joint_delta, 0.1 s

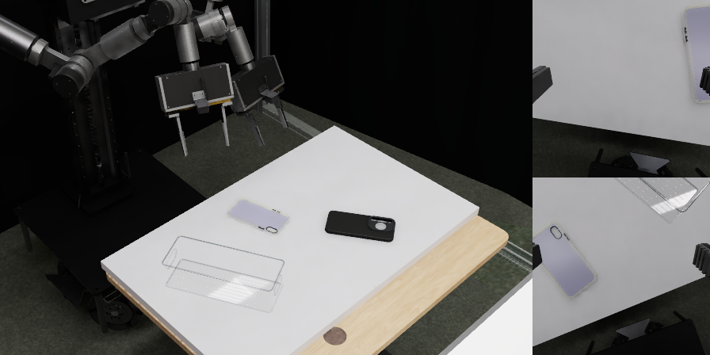R joints 147 -122 -109 -62 -22 109 47, 545 -46 245, 40 -14 -91, -34 -94 -1, 92. L joints -94 -112 136 -105 35 106 -43, 517 183 160, 43 8 -90, 19 -98 0, 92. Torso joints 621. Base. Camera 1716 -894 1300, -59 52 -62, 66 75 0

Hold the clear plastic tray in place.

B508496500
